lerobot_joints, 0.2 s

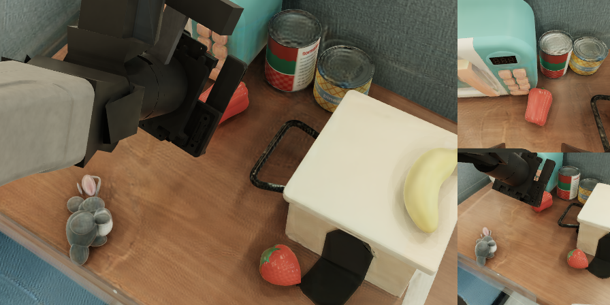R joints 15 80 38 1 8 15, 341 80 71, 75 6 -65, -1 -99 -10, 69. Camera 28 -185 597, 47 31 -83, 55 -84 0
{"j1.pos": 15.3, "j2.pos": 80.0, "j3.pos": 37.8, "j4.pos": 0.8, "j5.pos": 8.1, "j6.pos": 14.8, "grip.pos": 94}

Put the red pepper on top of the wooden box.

{"j1.pos": 14.9, "j2.pos": 79.6, "j3.pos": 36.5, "j4.pos": 1.9, "j5.pos": 9.4, "j6.pos": 16.0, "grip.pos": 93}
